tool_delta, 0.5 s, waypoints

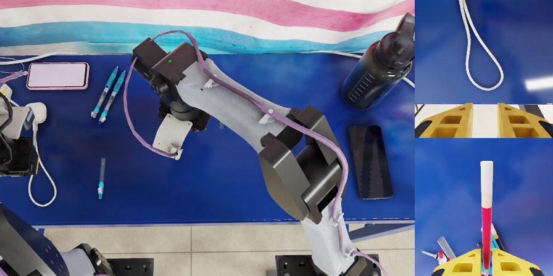R -31 783 310, 5 100 5, -92 2 38, 4. L -344 738 198, 0 100 -1, 100 0 1, 15. Camera 847, 1 94 33, 100 -1 0

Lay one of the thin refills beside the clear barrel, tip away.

R580510500522494469496 L500500500500500500499
